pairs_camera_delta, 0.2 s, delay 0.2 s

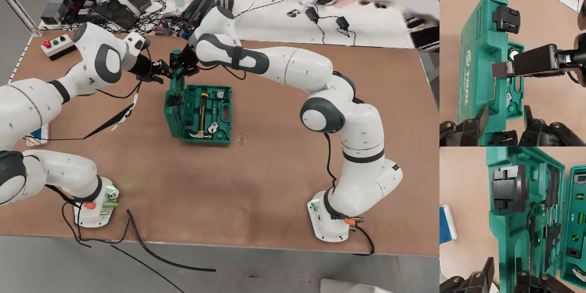R -188 -304 1090, -60 41 69, 80 26 54, 30. L -215 -271 1019, 55 14 82, 83 -22 -51, 49. Camera 1172, 2 -41 -91

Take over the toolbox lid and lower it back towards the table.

R: position x=+2 y=-1 z=+3 rotation rx=+0.4 ry=+0.7 rz=+0.0 | L: position x=-1 y=+1 z=+0 rotation rx=+0.2 ry=-0.1 rz=+0.0 grip=+1
